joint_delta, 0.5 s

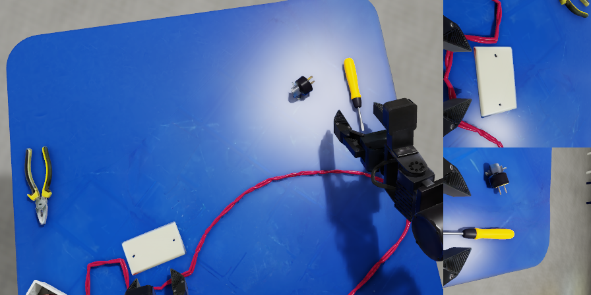R joints 2 -32 28 -76 -37 6 -11, 440 -298 54, 75 4 -66, 7 -100 1, 69. L joints 26 26 -44 -90 36 -8 43, 174 146 16, 62 7 -79, 12 -99 1, 65. Camera 174 17 1028, 23 -3 -97, -15 -99 0

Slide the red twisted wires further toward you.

R314485570449467830546516 L559495477532466433501499
